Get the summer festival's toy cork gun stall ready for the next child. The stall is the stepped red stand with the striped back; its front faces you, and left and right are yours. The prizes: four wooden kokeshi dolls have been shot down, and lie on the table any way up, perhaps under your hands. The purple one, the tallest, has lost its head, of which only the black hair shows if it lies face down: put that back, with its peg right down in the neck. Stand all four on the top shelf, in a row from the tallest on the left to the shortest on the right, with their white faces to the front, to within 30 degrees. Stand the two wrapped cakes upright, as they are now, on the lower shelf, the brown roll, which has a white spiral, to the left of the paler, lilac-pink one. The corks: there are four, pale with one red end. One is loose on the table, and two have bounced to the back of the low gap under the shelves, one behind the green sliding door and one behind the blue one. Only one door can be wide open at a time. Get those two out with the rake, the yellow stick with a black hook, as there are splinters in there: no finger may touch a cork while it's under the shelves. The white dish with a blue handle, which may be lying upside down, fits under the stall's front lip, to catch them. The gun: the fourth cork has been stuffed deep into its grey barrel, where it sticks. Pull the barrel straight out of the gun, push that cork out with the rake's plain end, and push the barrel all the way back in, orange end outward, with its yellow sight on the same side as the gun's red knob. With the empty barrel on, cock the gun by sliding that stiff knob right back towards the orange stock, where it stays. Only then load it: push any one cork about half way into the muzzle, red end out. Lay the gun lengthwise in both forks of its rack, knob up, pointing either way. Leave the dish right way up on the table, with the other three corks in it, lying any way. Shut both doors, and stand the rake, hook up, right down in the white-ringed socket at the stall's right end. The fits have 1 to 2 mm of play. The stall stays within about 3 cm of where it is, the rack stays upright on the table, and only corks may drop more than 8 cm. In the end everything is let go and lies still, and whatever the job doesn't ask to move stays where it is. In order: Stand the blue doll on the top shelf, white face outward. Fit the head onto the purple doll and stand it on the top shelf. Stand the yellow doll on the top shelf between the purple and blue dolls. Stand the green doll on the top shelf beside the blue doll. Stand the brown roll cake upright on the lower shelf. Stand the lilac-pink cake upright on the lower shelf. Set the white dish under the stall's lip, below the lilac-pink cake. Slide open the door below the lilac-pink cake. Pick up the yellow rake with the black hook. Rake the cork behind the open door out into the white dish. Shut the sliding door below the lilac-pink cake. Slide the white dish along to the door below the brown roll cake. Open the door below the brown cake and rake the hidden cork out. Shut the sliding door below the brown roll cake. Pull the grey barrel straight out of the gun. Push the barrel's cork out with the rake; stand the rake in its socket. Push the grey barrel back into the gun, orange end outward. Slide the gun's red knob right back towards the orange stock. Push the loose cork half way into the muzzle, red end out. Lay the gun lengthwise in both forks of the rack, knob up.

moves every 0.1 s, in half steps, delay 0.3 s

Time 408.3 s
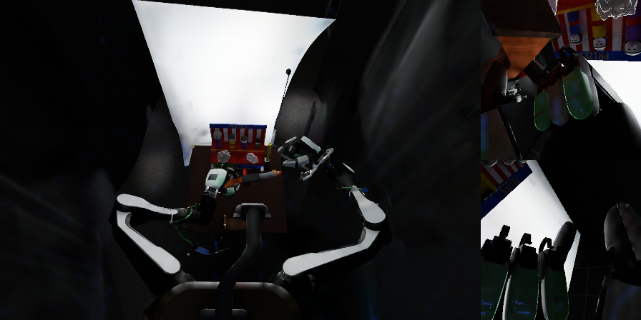C558 R544712390411464473525510404037 L499749381594528521491463592020

R496524498477536477506 L497482518533506520490
R494526496475532477506 L495482518533506520490
R490526497473528480505 L495480518533506520490
R488528497471522480505 L495480520533506520490
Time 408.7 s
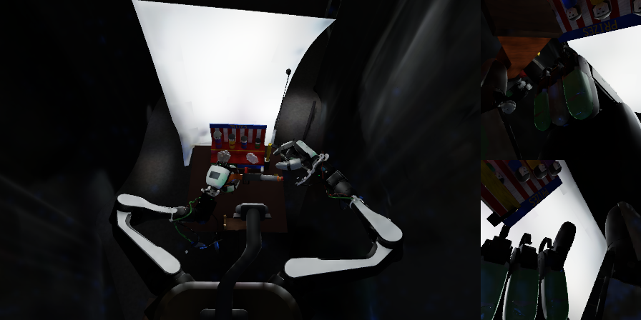C558 R540716390404472493508497400038 L499745384591535523501444583020

R488532497474520475505 L495480522533506520490
R490540499476514463505 L495480520531506520490
R488534499470510468505 L493480520531506518490
R482526499466506472506 L495484516523504513490
